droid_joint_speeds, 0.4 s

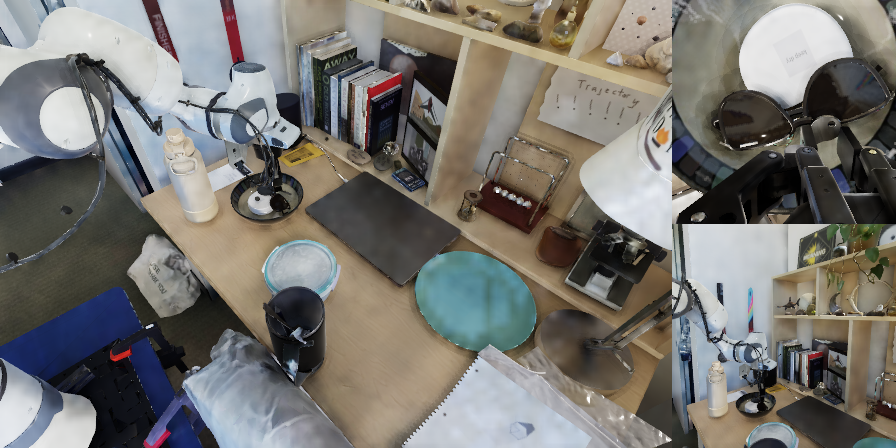R joints 22 41 0 -93 -1 137 44, 659 266 64, 7 2 -100, 38 93 4, 23. Camera 273 -454 744, 44 53 -72, 77 -64 0

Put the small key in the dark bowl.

[0.00, 0.00, 0.00, -0.01, 0.00, 0.01, 0.00, 0.61]
